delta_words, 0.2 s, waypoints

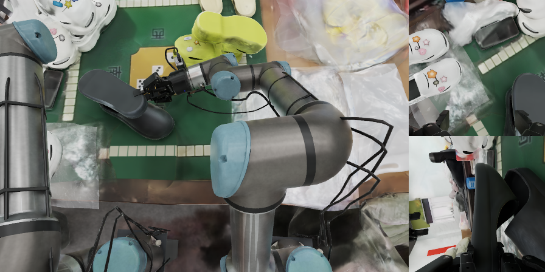R -227 822 422, -95 17 -25, 20 98 -9, 31. L -486 680 370, -1 100 -1, 51 1 86, 88. Camera 975, -2 94 33, 100 2 0

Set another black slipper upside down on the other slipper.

R right 3 down 21 near 1 tipaway 0 close 30 L close 1
